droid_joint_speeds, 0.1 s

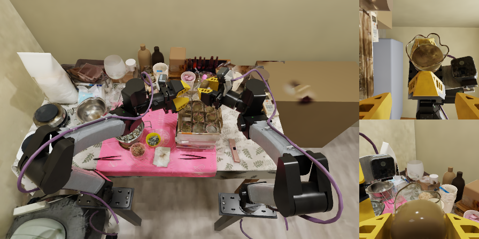R joints 10 73 40 31 -48 0, 339 -86 287, 53 85 -3, 85 -53 -4, 43. L joints -31 79 43 33 36 -90, 302 -24 285, 39 -92 -3, 3 -2 100, 56. Camera -171 -28 840, 55 3 -84, 5 -100 0

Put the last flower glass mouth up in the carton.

[0.01, 0.00, 0.00, 0.00, 0.01, 0.00, 1.00, -0.03, 0.09, 0.07, 0.03, -0.03, 0.00, 0.39]
